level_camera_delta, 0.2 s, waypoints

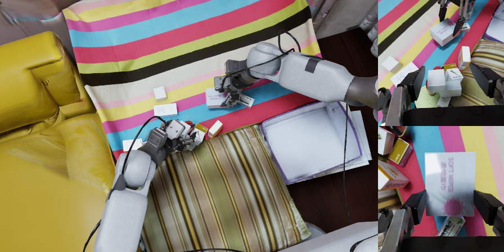R 110 1293 457, -31 95 -2, -6 0 100, 65. L -15 1194 319, 42 73 54, 81 -4 -58, 68. Camera 1363, 0 97 26, 100 0 0

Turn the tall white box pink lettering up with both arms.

R501499503500500500485 L481534502483497516499
